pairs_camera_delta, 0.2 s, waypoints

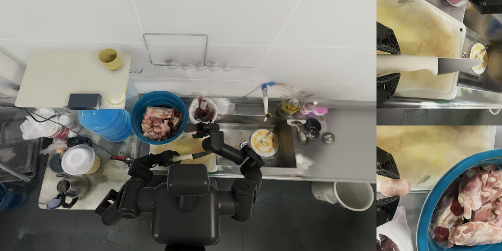R 35 44 1248, -35 13 93, 2 -99 14, 30. L -61 221 1249, 67 10 74, 20 93 -31, 32. Camera 1626, -1 -30 -96

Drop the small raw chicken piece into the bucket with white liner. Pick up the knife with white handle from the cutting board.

R: position x=+15 y=-43 z=-46 rotation rx=+4.6 ry=+1.8 rz=+7.6 grip=-7 | L: position x=-15 y=-20 z=-10 rotation rx=+1.2 ry=+1.7 rz=+6.4 grip=-32
